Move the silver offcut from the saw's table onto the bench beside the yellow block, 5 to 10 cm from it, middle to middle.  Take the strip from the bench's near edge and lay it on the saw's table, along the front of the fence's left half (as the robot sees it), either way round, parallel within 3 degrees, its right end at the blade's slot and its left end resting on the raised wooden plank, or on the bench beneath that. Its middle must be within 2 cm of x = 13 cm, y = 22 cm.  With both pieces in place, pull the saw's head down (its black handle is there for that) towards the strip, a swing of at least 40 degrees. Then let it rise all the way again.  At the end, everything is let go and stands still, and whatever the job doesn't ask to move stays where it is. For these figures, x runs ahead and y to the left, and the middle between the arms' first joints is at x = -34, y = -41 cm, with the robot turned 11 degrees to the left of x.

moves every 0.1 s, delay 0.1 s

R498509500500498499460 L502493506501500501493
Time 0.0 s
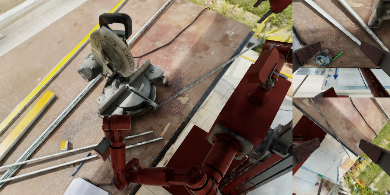C557 R640683493475595517499482598095e697659503 L466764343500600500560500580094e478739305

R495519500500497498460 L505487510501499502492
R492530499499494497469 L508477518501498504500e492478511
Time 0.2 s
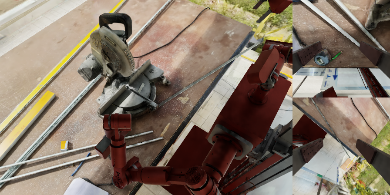C557 R640686493476596517497482598069e698660504 L467762345499600501559499581089e478738307

R491538499499492496487 L510470525502498505500e490470514
R490546499498492495494 L512468533503498506500
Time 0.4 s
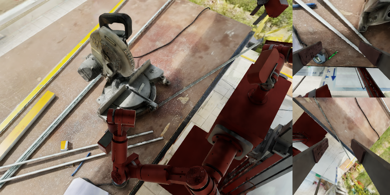C557 R638693493477596515491483598052e698663505 L469756350496600503557500582088e477733311

R488552499498491495500 L515468540504498507500
R487553499498490495500 L518476545504498507500e502471529
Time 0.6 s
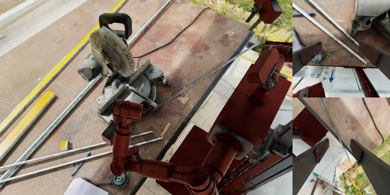C557 R636704492480597511484485598049e698667508 L472748359491599506556500583088e476727317

R487553499498489494500 L519484548504497507500e503472525
R488554499499489494500 L519493549503497507500
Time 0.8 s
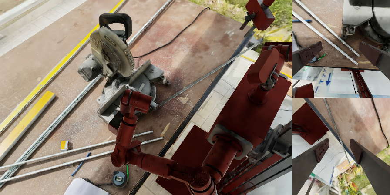C557 R632718492484598508473488596049e698672510 L477743372485598510553500585088e478720326

R488554499499490494500 L519501550503498507500
R488553499498490494500 L520505551504498507500
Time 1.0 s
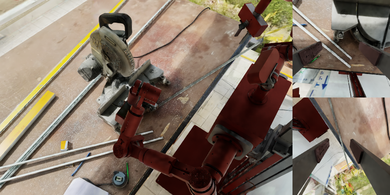C557 R630727491486599506467490594049e697673512 L480742381480597512552500585088e480718332

R489554499498490494500e488500506 L520507551504497507500
R488553498498490495500e484496506 L520507551503497507500
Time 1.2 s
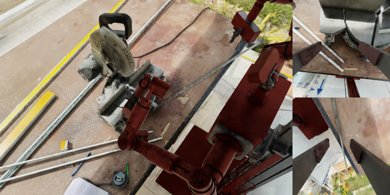C557 R627738491490599503460493591048e694675513 L484743392475596514550500586088e484717339

R488552499499490495500 L520507551503497506500
R490546499499491495500 L520507551504498506500e534502533
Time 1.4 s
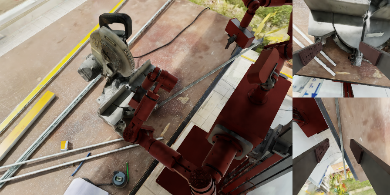C557 R623753491494600501451496587048e689674515 L490744407469594517548500588088e492715348

R493540498499492495500 L520507551504498507500e537503533
R494528499499494497500 L518507544503497506500
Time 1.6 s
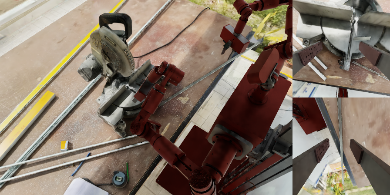C557 R622759491497600500447498585048e685675517 L493745415465592519546499589088e497715353

R496520499499495498500 L515506538502498505500
R499510499e491495500 L510505527501499503500
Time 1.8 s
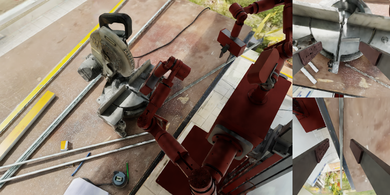C557 R621765490499600499443500582048e681675518 L497746425461590520545499589088e503714359

R500502500e496491498 L507503517501499502500e508489507
L503503507
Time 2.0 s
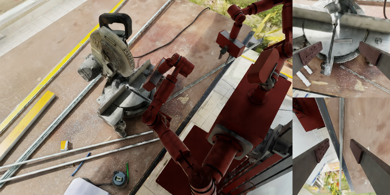C557 R621767490500600499442501582048e680674518 L499747431459589521544499590088e507712361

L499503500
L498503498
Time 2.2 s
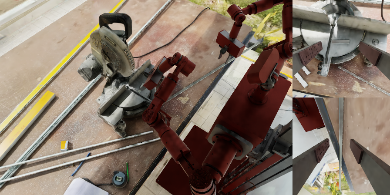C557 R621766490500600499442501582048e680673518 L500747432458588522544499590088e507710362

L499502498
L499502498
L498503498
L499502499
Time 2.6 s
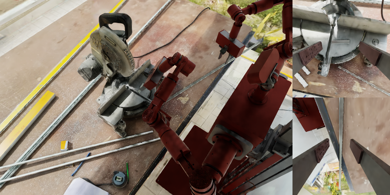C557 R621766490500600499442501582048e680673518 L499747432458588522544499590088e507710362

hold
hold
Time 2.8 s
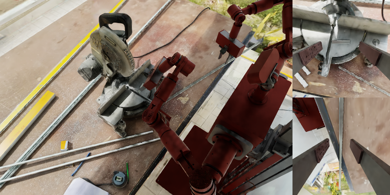C557 R621766490500600499442501582048e680673518 L499747432458588521544499590088e507710362

R499507500501500500490 L496508502
R499514499500500500490 L492516504500498500500
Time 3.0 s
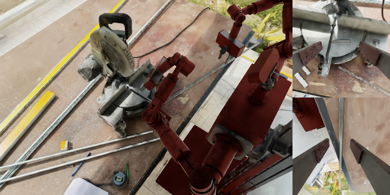C557 R620767491500600500442500582046e679674518 L499748432458588521544499590088e507710362

R499521499 L489522505
R498525500 L488525506
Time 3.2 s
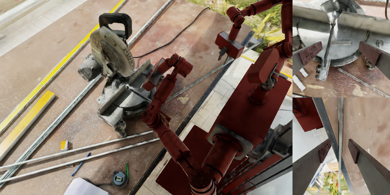C557 R620772490499600499442500581040e677675519 L497753433458588521542499591088e507713361

R499525500 L490522505e506520500
R500523499e487500502 L493517503e508520501
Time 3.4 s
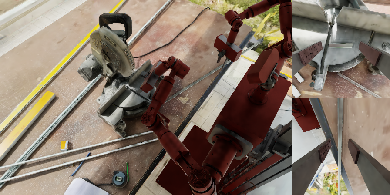C557 R620776490500600499442500581040e676676520 L494757434458588520542499591088e507715361

R500518499e488498501 L497509501
R500514500 L499502500
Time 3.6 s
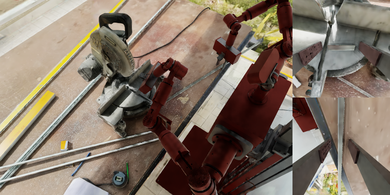C557 R619781490500600499442500581040e673676520 L493760435458588520542500591088e508719361

R500507500500500500461 L500500500500499500465
R500501500501500500461 L500500501500499500464
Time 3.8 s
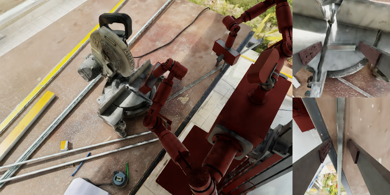C557 R620783490500600499442500581031e672676520 L493760435457588520542500591080e508719361

R501501500500499500478 L500500501500500500481
R500500500500500500489 L500500500500500500488
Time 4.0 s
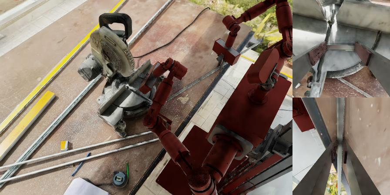C557 R620782490500600500442500581012e672676520 L493760435457588520541500591065e508719361

R500500500500500500489 L500500500500500500488
R500500500500500500489 L500500500500500500488
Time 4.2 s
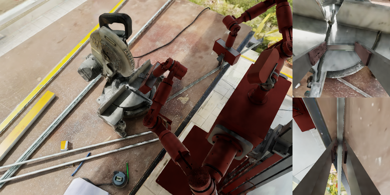C557 R620782490500600500442500581012e672676520 L493760435457588520541500591065e508719361

hold
R500494500500498500490 L503492498
R500488500500496500490 L507484495
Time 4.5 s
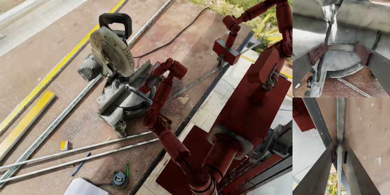C557 R620782490500600500441500581012e673676520 L493760435457588520541500591065e508719361

R500487500500494500490 L509477493
R500488500500492500490 L511473492
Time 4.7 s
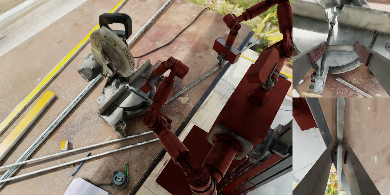C557 R620779491500600500438500579012e674675520 L495756433457588520541500591065e508716361

R500482500500493500490 L509477494
R500475500500495500490 L506483495
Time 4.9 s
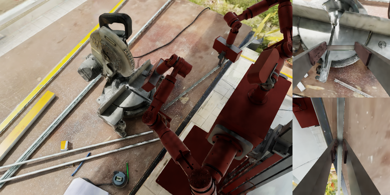C557 R620776491500600500434500575012e675674519 L497750432457588520541500591065e507713362

R499477500e507486493 L503491498
R499482500e505487494
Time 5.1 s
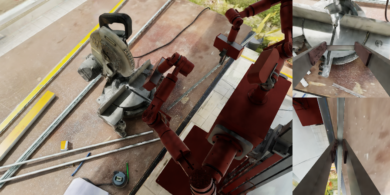C557 R620771490500600500431500573012e677672518 L498747431457588520541500591065e507711362

R500491501
R500498500
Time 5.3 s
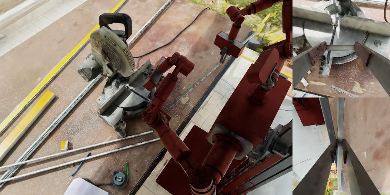C557 R620768490500600500431500572012e677670517 L498747431457588520542500591065e507710362

hold
hold
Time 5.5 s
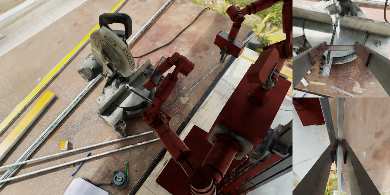C557 R620768490500600500431500572012e678669517 L498747431457588520541500591065e507710362

L495499491500502500490
L490498483500504500490
L482497472499506500490e481521483
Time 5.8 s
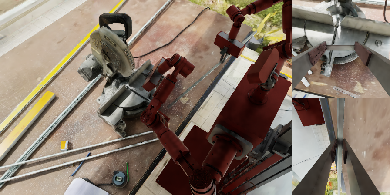C557 R620768490500600500431500572012e678669517 L497746429458588521543499590065e505711360

L478496464499508499490e478525478
L473497458499509498490
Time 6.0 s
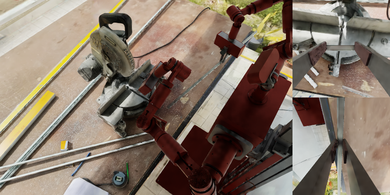C557 R620768490500600500431500572012e678669517 L493745422459588523549500587065e500715356

L468495454499509499490
L464496456499507499490
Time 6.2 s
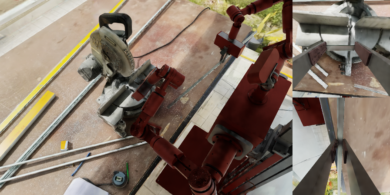C557 R620767490500600500431500572012e678669517 L487744413462589525555500584065e493719349

L461498458499505499490e476515465
L458499461e480514466
